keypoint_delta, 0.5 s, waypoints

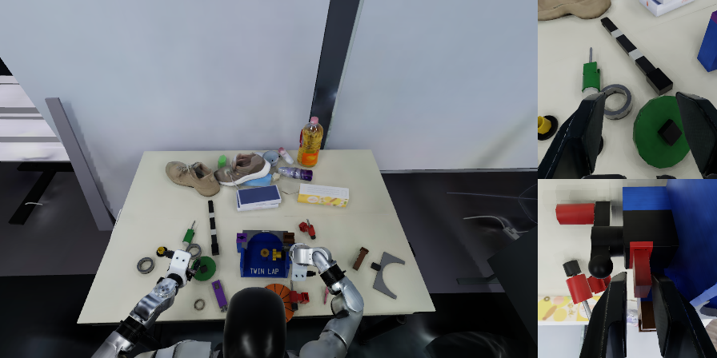R 125 910 457, 0 86 52, -100 0 1, 15. L -224 854 399, 20 43 88, 95 14 -28, 50. Camera 987, 2 75 66, 100 -3 0

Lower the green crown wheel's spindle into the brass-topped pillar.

R499460480496501499505501499 L484520482513522474555478505
